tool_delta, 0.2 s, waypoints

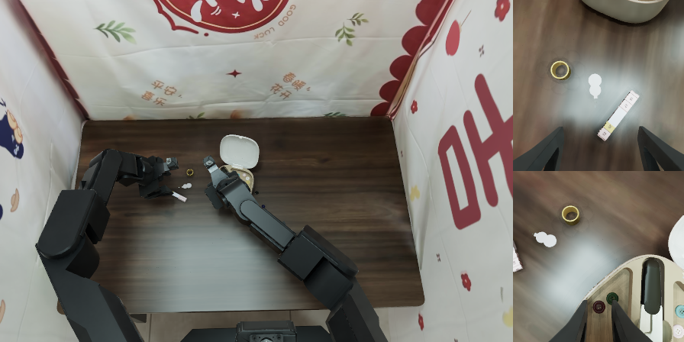R -101 1196 479, -34 82 46, 80 -1 59, 19. L -244 1196 486, 50 86 10, 20 0 -98, 59. Camera 1254, 1 91 40, 100 -1 0

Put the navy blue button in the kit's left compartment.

R507504485500501502501 L500500500500500500499
